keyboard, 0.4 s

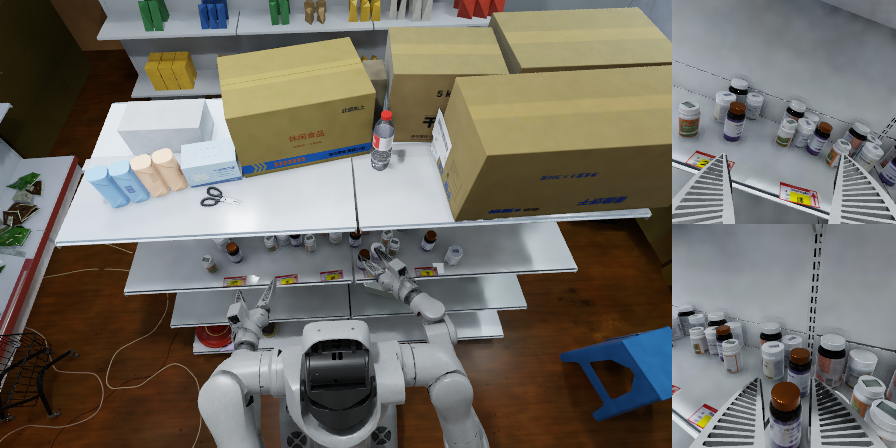R 115 1169 625, -50 34 79, 84 0 53, 53. L -279 1136 487, -5 37 93, 93 -31 17, 119. Camera 1304, -1 84 55, 100 1 0

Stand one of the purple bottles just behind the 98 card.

R> a3 f6 w5
